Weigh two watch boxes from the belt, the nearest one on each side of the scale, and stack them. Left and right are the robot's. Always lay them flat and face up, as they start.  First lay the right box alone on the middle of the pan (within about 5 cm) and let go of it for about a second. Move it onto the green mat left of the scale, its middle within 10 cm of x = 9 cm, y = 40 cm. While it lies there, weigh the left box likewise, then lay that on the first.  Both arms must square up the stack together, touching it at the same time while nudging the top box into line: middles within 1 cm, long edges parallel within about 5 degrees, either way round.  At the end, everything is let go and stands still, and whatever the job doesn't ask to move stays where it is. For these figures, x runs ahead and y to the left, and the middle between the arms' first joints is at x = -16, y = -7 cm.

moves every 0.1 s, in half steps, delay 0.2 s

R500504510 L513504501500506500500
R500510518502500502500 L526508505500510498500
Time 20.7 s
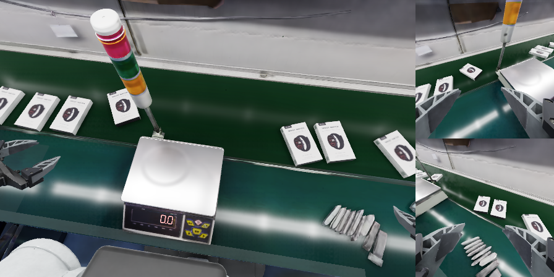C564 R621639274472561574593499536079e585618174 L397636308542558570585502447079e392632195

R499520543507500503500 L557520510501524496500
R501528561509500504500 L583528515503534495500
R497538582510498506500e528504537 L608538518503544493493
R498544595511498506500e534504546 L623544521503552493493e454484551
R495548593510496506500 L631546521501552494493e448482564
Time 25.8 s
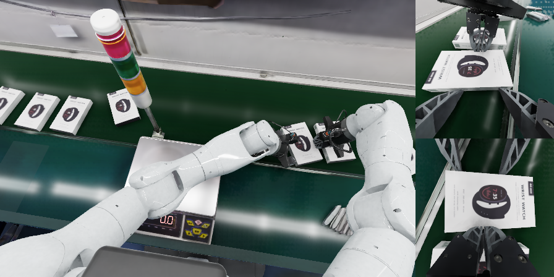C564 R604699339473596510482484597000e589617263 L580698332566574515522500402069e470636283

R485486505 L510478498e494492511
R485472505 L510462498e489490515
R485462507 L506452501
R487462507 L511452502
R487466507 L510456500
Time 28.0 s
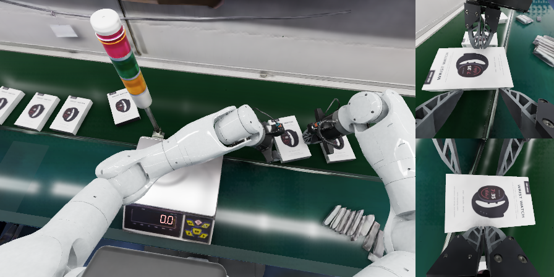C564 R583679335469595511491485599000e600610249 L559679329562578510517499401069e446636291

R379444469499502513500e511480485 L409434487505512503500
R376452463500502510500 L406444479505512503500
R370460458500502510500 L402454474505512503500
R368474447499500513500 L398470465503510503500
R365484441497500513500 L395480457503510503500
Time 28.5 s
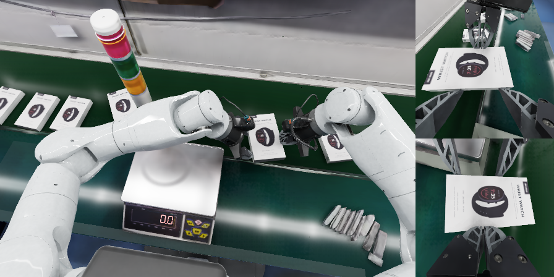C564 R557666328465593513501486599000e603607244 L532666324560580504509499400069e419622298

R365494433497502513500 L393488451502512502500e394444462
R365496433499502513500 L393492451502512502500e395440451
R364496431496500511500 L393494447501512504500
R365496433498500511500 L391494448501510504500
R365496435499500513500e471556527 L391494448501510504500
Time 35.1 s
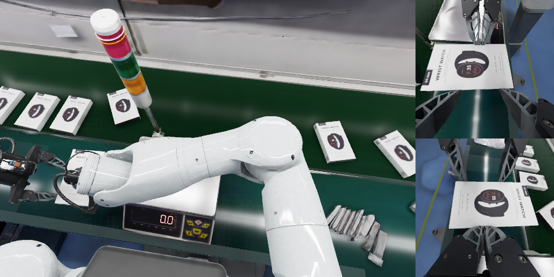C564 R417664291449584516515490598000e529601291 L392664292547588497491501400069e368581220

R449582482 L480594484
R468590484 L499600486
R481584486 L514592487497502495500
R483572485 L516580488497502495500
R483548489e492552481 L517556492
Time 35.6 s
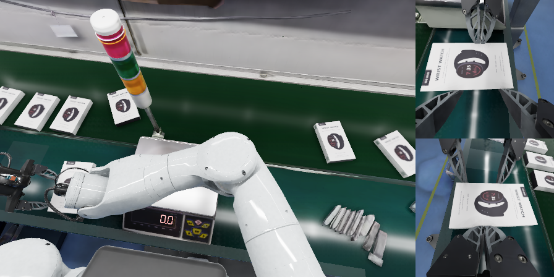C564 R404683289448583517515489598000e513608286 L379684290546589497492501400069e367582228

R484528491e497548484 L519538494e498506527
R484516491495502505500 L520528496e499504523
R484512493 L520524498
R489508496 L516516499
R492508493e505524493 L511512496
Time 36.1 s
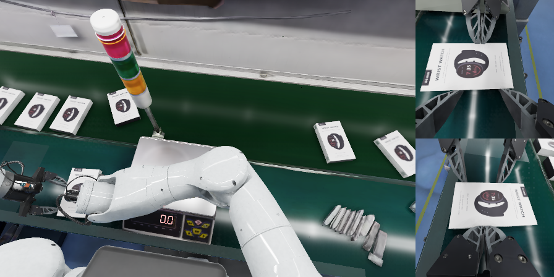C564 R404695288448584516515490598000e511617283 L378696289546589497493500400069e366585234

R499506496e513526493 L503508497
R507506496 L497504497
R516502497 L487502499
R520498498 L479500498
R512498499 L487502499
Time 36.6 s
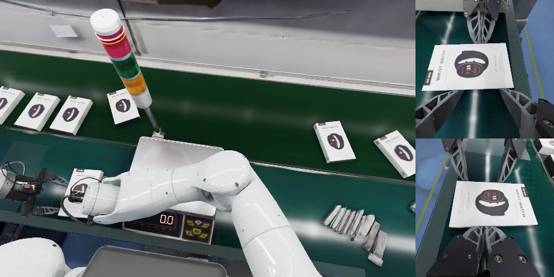C564 R404698287446583516515491598000e513620282 L378697289548588496491501400069e366586236

Re508510498
Re503510497 L503502497
L503502497
L503502497
L502502498
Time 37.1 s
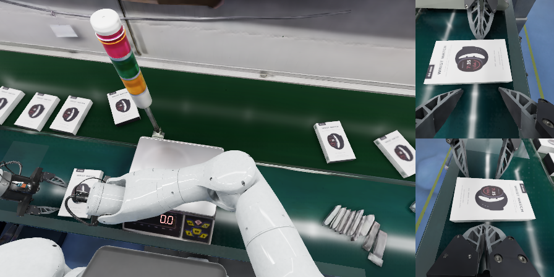C564 R407697287446583516515490598000e516622283 L375697289548588496491500400069e366587236

hold
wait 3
R500490502 L500488500
R501480504 L498476502
R501456512 L497446517
R502438518 L499424525
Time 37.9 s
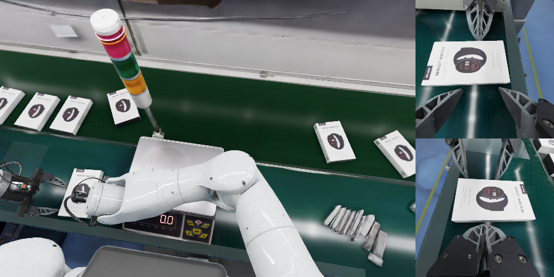C564 R406696287446583516515491599000e517621283 L376696288548587495491499400069e366586236

R507440531503508503500 L518436555503492503491
R515452540501516506500 L540456579502484508491
R521472542499518506500 L561476595501484506488
R519482543499520506500 L567492600501482506492
R521488542499522506500 L567498600502482508488
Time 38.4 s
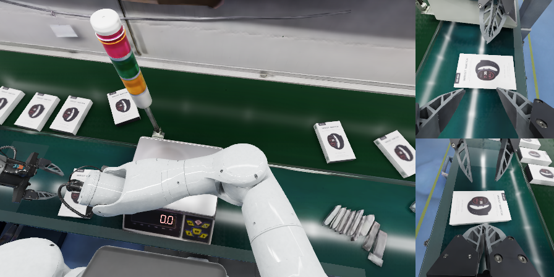C564 R409684293446581520522490597000e521618285 L380684299545589498500497400059e366585235

R519488541500522508500 L565498601502482508492
R521490540500522508500e521500504 L567496600502480508489
R521490539499520506500e519498504 L565498601502480508492
R524488544501520504500 L563496601502480508488
R521488542499522506500 L563496603502480508492
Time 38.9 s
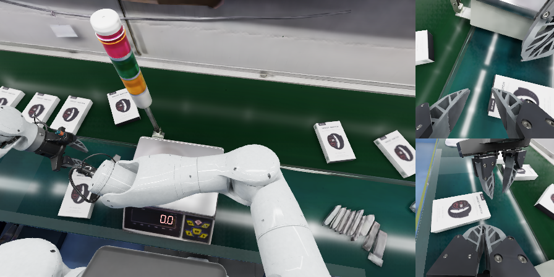C564 R414681304445578531541493591000e527621285 L397685323538592503519496402041e367595248

R521488540500522508500 L563496603502480508488
R521490540500522508500 L563496603502480508492e541564575
R521490540499522506500 L561496602502478508488e551566577
R521490540499520506500 L566498598501476504492
R521488542499520506500 L564498597499478506489
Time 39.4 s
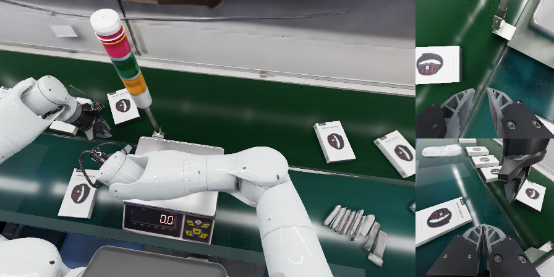C564 R420677315448574542558495581000e531623285 L412685348528596509538497407022e375607268

R524490544499522506500 L562496599499478506493
R521492539499520506500e506520490 L556498590499480506494
R520494535499518506500e506520490 L548496582499482506500
R514496526499514504500 L531496559501488506495
R510498518498508502500 L517496539501492504500
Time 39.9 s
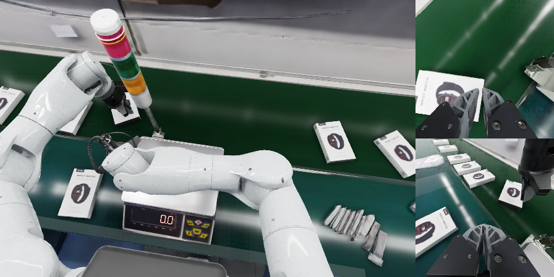C564 R425674325452571551572499570000e533625284 L429686371521597512555498416004e393615287

R504500509 L502498520
R503502505 L500496508
L497496503
L497496503
L497496503
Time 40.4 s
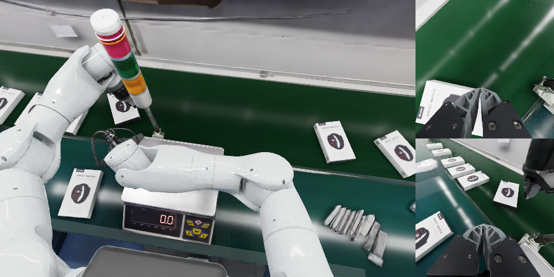C564 R426674328453571553575500566000e534627283 L433686378519597512559499419000e401615294

L497496503
L497498503
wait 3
L500512502
L501524506
L505542505
L505550505
L504546499
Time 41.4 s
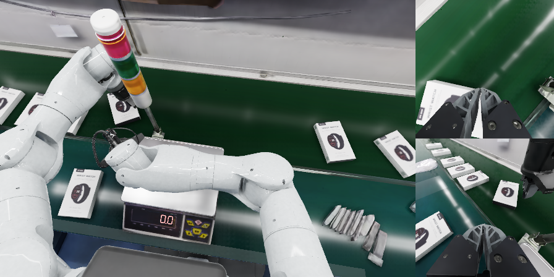C564 R426674328453571553575500566000e534627283 L432689379518598513559500419000e403615294

L502538498498502500500
L487522486497514505500
L474512475494524511500
L465504473493528514500
L463502471493528514500
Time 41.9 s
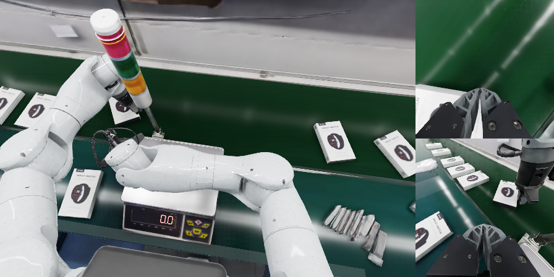C564 R426674328453571553575500566000e534627283 L431697378516598511553500415000e406618295

L458504468491528516500
L456506467491528516500
L481478479494516510500
L500450492
L505448532512480489500
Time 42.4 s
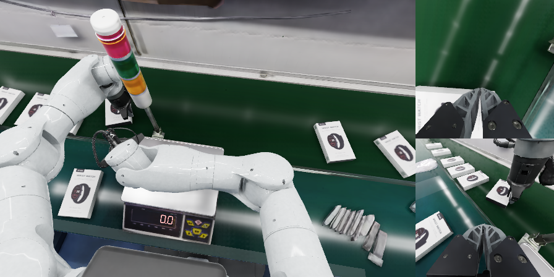C564 R426674328453571553575500566000e534627283 L423697371506600502530500405000e403615294

L487466556522458479500
R500498502 L469488564527442472500
L468500570530436467500
L463506567530434467500
L463504567529434465500
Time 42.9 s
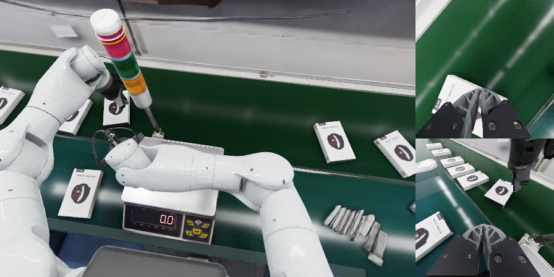C564 R426674329453571553575500566000e534627283 L420688383517596522559508420000e398615291

R500500502 L465504567529436465500
L468506568531434465500
R500498502 L472508561528440467500
L473508555522448471500
R500498502 L482504539516464478500
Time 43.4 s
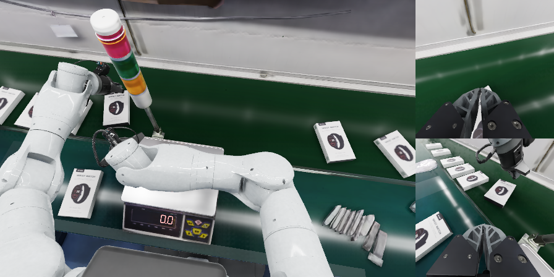C564 R426674329453571553575500566000e534626283 L410687402518578560595501470000e399628285

L489504523509478486500
L494504510505490493500
L500504502
hold
L502504498
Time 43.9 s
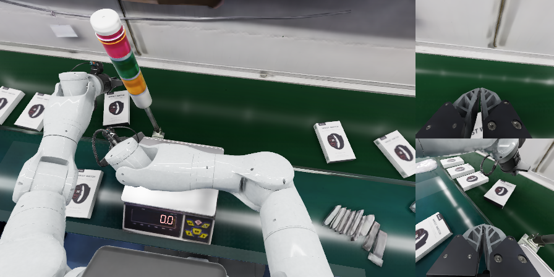C564 R426673329453571553575500566000e534626283 L406688410512569572599490492000e405634285

L502504498
hold
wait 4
L496506499500498498500
L489514498499494496500
L481528496501490494500
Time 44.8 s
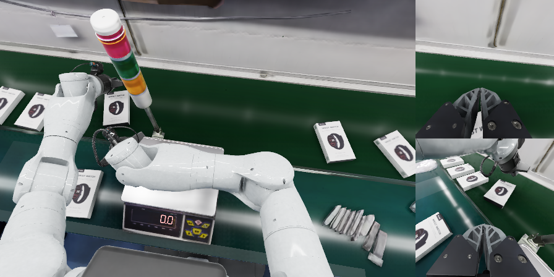C564 R426673329453571553575500566000e534626283 L406688410513569572599489493000e405634285

L478538494500490492500
L484542491497494495500
L494536493
L502518489491500496500
L504508479483502496500
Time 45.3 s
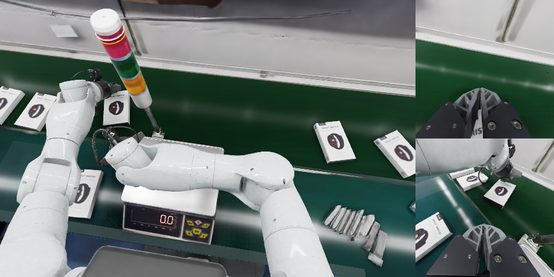C564 R426673329453571553575500566000e534626283 L402696409512568572599484499000e407635285

R498504502 L504494481483504496500
R495506507 L502496479483502496500
R484520522500498500500 L500498480483500497500
R473530535502496498500 L499500478482498500500
R473538545502496498500 L499500478482498502500
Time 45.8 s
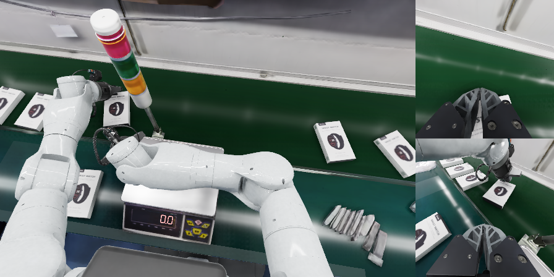C564 R426675330453571552575501566000e533626283 L404697404516577562598480500000e407633287

R469538546500496498500 L503502477482498502500
R471540547500496498500 L505502474482498502500
R469538546502494498500 L505502474480498500500
R478540540 L505502476484500499500
R482538532e453506483 L502502481486500501500
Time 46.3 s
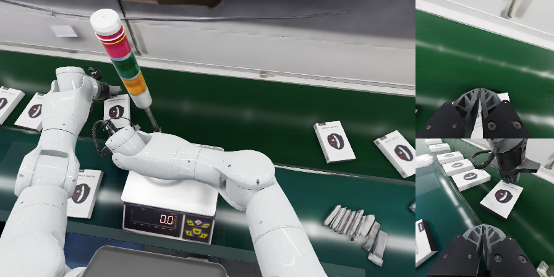C564 R418684341451572549571501570000e523624283 L404697398514586549598481505000e407630289

R490538519 L496504480488500503500
R493540506 L492504483491500506500
R495536503 L492506481491502504500
R497534503 L496506480490502502500
R499520504 L494508481490500502500
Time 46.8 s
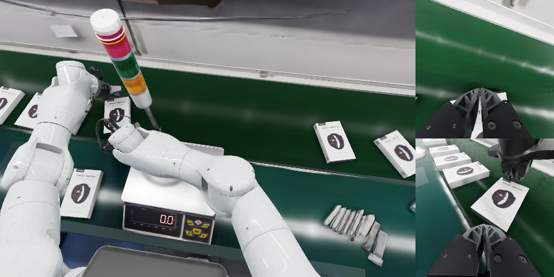C564 R415694348451572549571500570000e513624280 L406697395515590541598480508000e404625290

R499510504 L492508481492502502500
R497502507 L492508483
R499500506 L492510483
R501498506 L494510483
R500498508 L494512483
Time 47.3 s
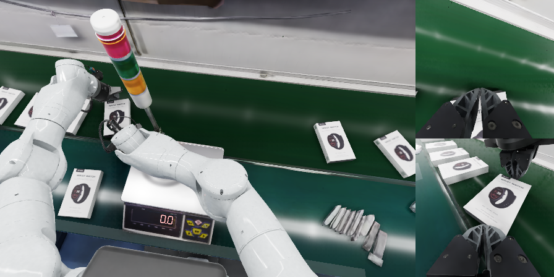C564 R415698349451572549571501570000e510625279 L406697392516591537598480508000e401622290

R502496510 L496512482
R505494515 L498514480e484492493
R505488513 L498514482e485488497
R505480513 L498514482493502504500
R503476514 L499514486494502501500
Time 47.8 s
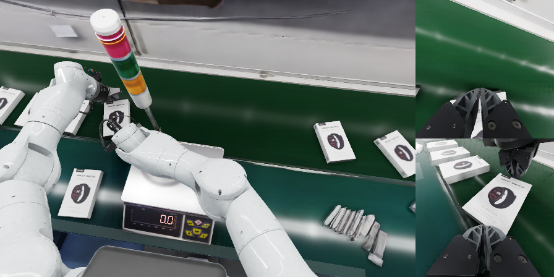C564 R415698349451573547570502571000e509624279 L406696391515591539598480509000e399622289

R501476514e508504500 L499512486494502501500
R503482514e506506499 L501512485
R503490514 L501514485
R505494515 L503514485e496494501
R505494515 L503512485e496494501
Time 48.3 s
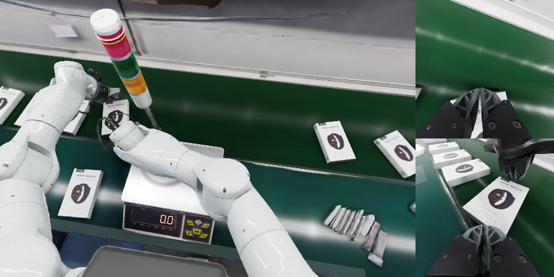C564 R415695349451573547570501571000e510625279 L405696391514591539598481509000e398621289

R505494515 L501512485494502501500
R505494515 L503514485
R505494513 L503514485
R505492515 L503512485
R501492506504498499500 L499512478494504501500
R498494498504494501500 L498512470494506501500
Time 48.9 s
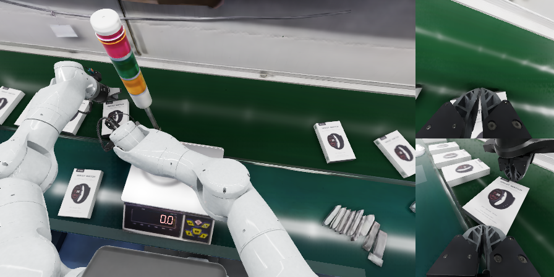C564 R415695349451573547570502571000e511625279 L405696391514591539598481509000e397620289

R492492490506488501500 L493514459492506502500
R488494484506486501500 L492512453493506504500
R484492481506488501500 L491512451493508504500
R486494483506490501500 L493512450491508504500e467482479
R481494478506488501500 L490512445491508504500e464476475
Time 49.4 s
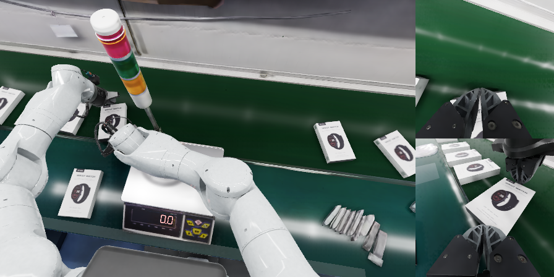C564 R411695343446573542563502578000e512625279 L403696386513592537598483506000e392620284

R480498474506488501500 L483512438491510506500
R475498469506490501500e500518490 L484512434491510504500
R472500465507492503500e497522486 L485514432489512504500
R469500462505494505500 L485516430489512504500
R470504464507492503500 L483514432489510506500
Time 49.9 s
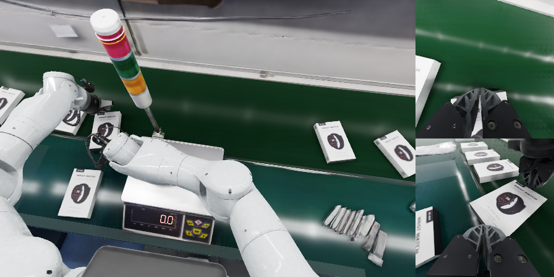C564 R405695332441572536553502585000e512627278 L399696375513593534599486501000e384615277

R475504471506494501500 L486514444491508504500e477474478
R481502478504496501500 L491512457490508502500e485474487
R488500484 L492508481493506504500
R493498485 L494506501495502503500
R494488483e504516491 L496494509
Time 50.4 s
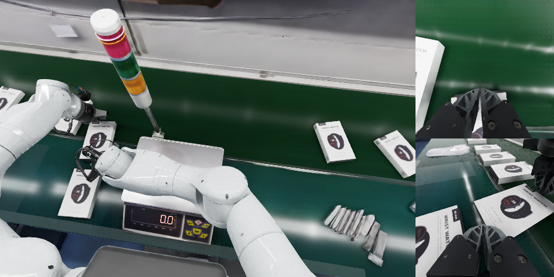C564 R398697322437570533548502588000e510630276 L397696366512595529599489495000e378611272

R496478480e507514494 L496478511
R499460488502498500500 L492458500502512500514
R505450497505494495500 L491446488505522497507e477460480
R514462515509490492500 L478464466509544496513e468454464
R520482526512488489500 L473488449512564497509
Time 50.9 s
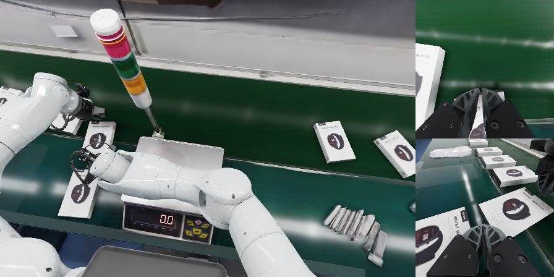C564 R398691319438571534547499588000e512631276 L396691366514595527599489488006e378609272

R528496537515486484500 L466502428513582495521
R531498538515484483500 L464502418515594493516
R534498544517484482500 L457502413513596493522
R534498544517484482500 L452504420511588496515
R531500538515486483500 L460502439513574495519
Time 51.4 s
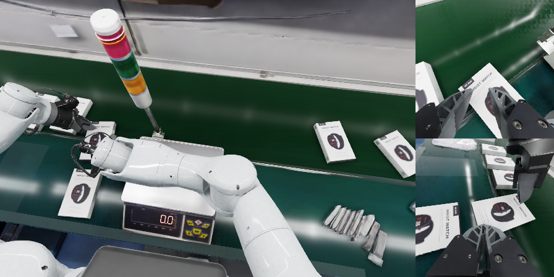C564 R404688326442574533535485593000e514623281 L391688352537590523568490428035e372601264

R528498537513488485500e502482508 L466502446511564496512
R520498526512488489500e501488506 L471504453508550498513
R514498519509492492500 L476504462506540499508
R512500516507494492500 L484504473504526499507
R506500511505496495500 L488504482502514500500e502512500
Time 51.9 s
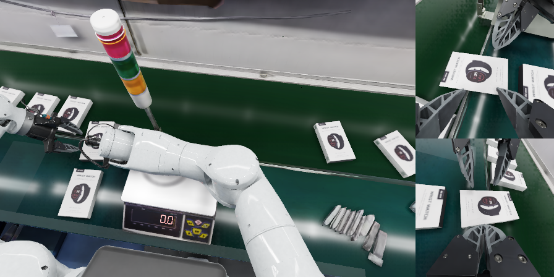C564 R411688334447578535521472594000e515617284 L384687337551586505512499401062e372602264

R501498504 L491502488500508500500e502510500
L495500497
hold
hold
hold
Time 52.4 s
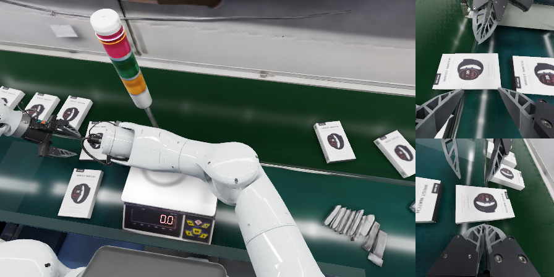C564 R412688336449578536518469593000e515616284 L382688334552586501501501400067e373603264

R495510497503502503500 L494510501
R491520498506506507500 L490522502498502500500
R492534493506508507500 L490532502498504500500
R493542495506510507500 L488538503
R493538495503506503500 L496536499
R492532493 L501530496
R489516496 L510516498
